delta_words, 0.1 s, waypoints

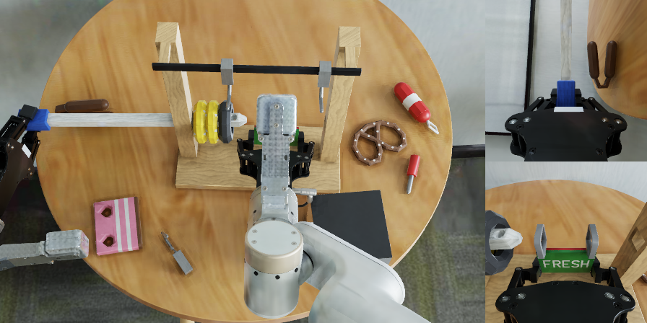R 24 827 443, 5 51 86, 100 1 -6, 58. L -298 795 460, 30 -1 95, 5 100 0, 22. Camera 877, -2 89 45, 100 2 0

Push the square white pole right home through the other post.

R left 1 away 1 tipaway 0 close 11 L right 17 up 11 away 1 tipleft 2 close 6
